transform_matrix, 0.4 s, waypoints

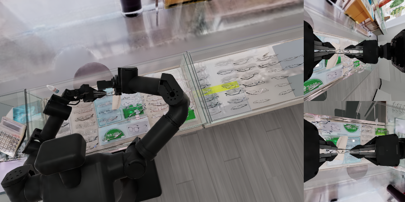R 411 -176 106, 7 34 -94, 100 -5 6, 14. L 417 -95 106, 3 -80 -60, -100 2 -8, 4. Camera 42 -313 1155, 24 -5 -97, -25 -97 -1
right matrix: 0.023 0.997 0.071 0.411 0.938 -0.046 0.343 -0.176 0.345 0.059 -0.937 0.106; gripper: 0.014
left matrix: -0.079 -0.996 0.034 0.417 -0.599 0.020 -0.800 -0.095 0.797 -0.084 -0.599 0.106; gripper: 0.004

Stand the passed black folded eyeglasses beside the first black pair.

right matrix: 0.019 0.997 0.076 0.411 0.939 -0.044 0.342 -0.176 0.344 0.065 -0.937 0.106; gripper: 0.029
left matrix: -0.076 -0.997 0.033 0.416 -0.604 0.020 -0.797 -0.094 0.793 -0.080 -0.603 0.105; gripper: 0.000
